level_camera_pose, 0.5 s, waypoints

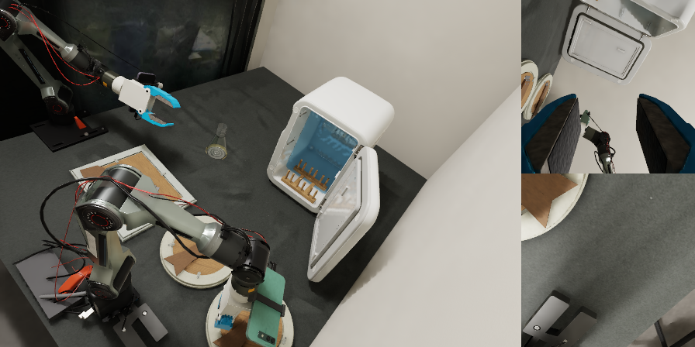R 125 795 285, -4 100 3, -10 2 -99, 25. L -118 636 824, 90 1 -44, 20 -91 37, 49. Camera 863, 19 69 70, 96 -27 0
R531699321496600503490502401025 L470659456590501456520409537049

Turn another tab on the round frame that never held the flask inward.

R527699326497600507462506408025 L471659456590501456519409537049
